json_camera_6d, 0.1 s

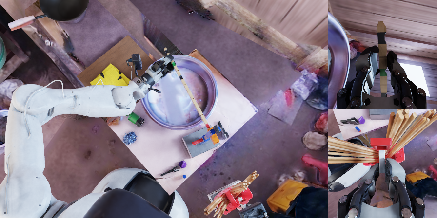R 272 337 874, -25 -40 88, 92 -39 9, 11. L 26 -194 1029, 71 -67 22, -8 -39 -92, 15. Camera 1176, 0 -23 -97
{"right": {"position": [0.272, 0.337, 0.874], "rotation": [-0.312, -0.828, -0.465, 0.915, -0.393, 0.087], "gripper": 0.011}, "left": {"position": [0.026, -0.194, 1.029], "rotation": [-0.703, -0.631, 0.329, -0.082, -0.387, -0.919], "gripper": 0.015}}

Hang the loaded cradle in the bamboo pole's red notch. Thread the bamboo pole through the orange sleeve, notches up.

{"right": {"position": [0.272, 0.337, 0.874], "rotation": [-0.311, -0.829, -0.465, 0.915, -0.393, 0.089], "gripper": 0.000}, "left": {"position": [0.031, -0.184, 1.026], "rotation": [-0.700, -0.633, 0.330, -0.080, -0.389, -0.918], "gripper": 0.000}}
